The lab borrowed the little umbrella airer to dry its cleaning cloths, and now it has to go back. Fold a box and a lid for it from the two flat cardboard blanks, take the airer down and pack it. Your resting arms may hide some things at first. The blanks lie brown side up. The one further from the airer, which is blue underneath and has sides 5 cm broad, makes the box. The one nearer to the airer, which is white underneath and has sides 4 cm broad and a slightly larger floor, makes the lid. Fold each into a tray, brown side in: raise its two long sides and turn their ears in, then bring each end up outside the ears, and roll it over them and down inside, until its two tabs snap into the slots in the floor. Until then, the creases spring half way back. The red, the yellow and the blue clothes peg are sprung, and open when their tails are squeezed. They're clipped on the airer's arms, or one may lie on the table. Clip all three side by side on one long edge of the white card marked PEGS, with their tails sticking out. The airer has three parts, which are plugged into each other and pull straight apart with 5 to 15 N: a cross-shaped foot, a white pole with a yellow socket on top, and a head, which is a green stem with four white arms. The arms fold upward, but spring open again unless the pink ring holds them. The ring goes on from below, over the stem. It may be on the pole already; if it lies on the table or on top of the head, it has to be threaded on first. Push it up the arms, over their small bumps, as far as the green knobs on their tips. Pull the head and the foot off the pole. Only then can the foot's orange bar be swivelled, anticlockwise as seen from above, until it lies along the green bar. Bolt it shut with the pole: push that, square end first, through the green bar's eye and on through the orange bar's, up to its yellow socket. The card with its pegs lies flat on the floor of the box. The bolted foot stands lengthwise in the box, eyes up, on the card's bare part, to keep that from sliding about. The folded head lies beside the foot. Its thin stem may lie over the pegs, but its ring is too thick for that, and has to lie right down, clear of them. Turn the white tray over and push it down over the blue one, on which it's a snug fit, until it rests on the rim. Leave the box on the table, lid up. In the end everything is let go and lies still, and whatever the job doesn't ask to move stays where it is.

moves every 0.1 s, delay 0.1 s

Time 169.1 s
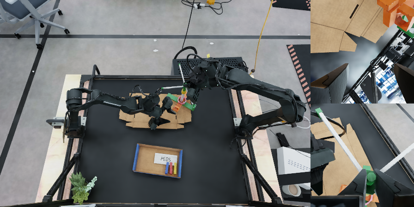C566 R534698362434569529540500592009 L522736333583555491550433555053

R491498497500491500492 L493497510491493496500
R491498497501491501492 L493496510490493496500
R490498496501491501492 L492496509490493496500
R490498496500492500492 L492495509490493496500
R491497497500492500492 L491495509490493496500
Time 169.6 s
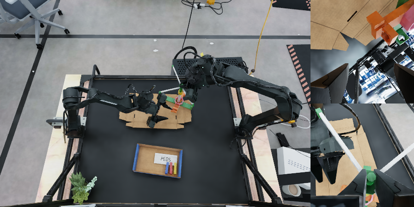C566 R530698361430569519527500596009 L519734338587548493539440570053

R491498497501491500492 L490495509490494495500
R491498497501491501492 L490496509489494495500
R491498496500491501492 L490495509489494495500
R490498496500491501492 L489495509490494496500
R491498497501491500492 L489495508490494496500
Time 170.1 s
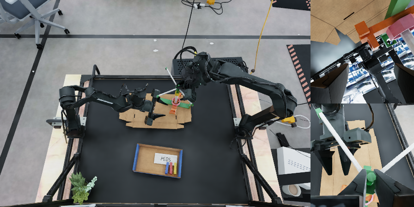C566 R525698359428569508511501599009 L514732343592540496524452585053

R491497497501491500492 L488494507490494495500
R491498497500491501492 L488494507489495495500
R491498497500492501492 L488494507489495495500
R494498498501495500492 L492497505493497497500
R494498498501495500492 L492497504494497497495
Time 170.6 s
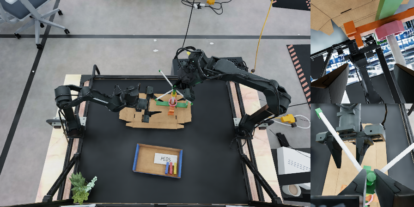C566 R520698357427569497497501600009 L508729346595532499512467594053

R493498498500493501492 L490495505492496495495
R492498497500492501492 L487495506490495495500
R494498498500494501492 L491496504493497497500
R494498497501494500492 L491496504494497497500
R493498497501493500492 L489495504492497496500
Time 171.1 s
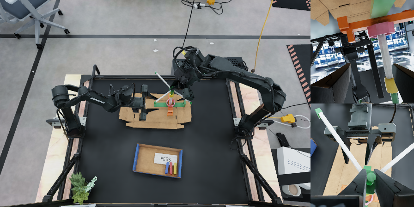C566 R517697356428569489486501599009 L503727349597526502504478597048

R492497497501493501492 L487495504490497495500
R494498498500494501492 L489495503492497496500
R494498498500494500492 L489496503493497496500
R493499498500493500492 L488495503492497495500
R492498497500493501492 L486495503491497495500
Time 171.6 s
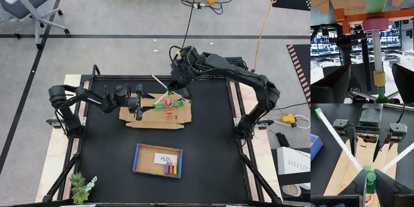C566 R514697355430569481475501597009 L498725350598519505497491600048

R494498498500494501492 L488495503492498496500
R492498497501492500492 L494498502496499498500
R489497496501488500492
R487497495501487501492
R486498494500487501492
